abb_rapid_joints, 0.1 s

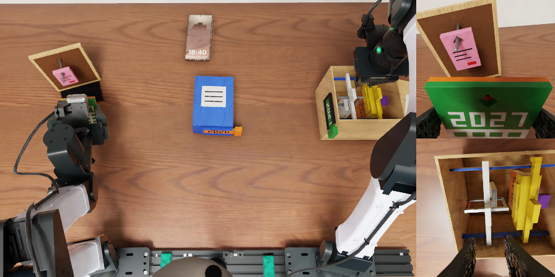R joints -12 117 114 -86 -1 -13, 387 -332 187, 1 0 -100, 1 -100 0, 25. L joints 10 77 14 44 0 8, 342 322 131, 92 19 -36, 14 -98 -15, 74. Camera 3 20 883, 34 0 -94, 0 -100 0
T_ROB_R: MoveAbsJ [-11.6,116.8,114.2,-86.0,-1.1,-13.0], vmax, fine, tool0;
T_ROB_R: g_MoveTo 24.9;
T_ROB_L: MoveAbsJ [10.0,77.4,13.6,43.8,0.3,8.4], vmax, fine, tool0;
T_ROB_L: g_MoveTo 73.6;

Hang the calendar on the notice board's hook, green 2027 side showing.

T_ROB_R: g_MoveTo 24.8;
T_ROB_L: MoveAbsJ [10.7,88.4,12.0,63.5,-3.7,-0.4], vmax, fine, tool0;
T_ROB_L: g_MoveTo 32.7;
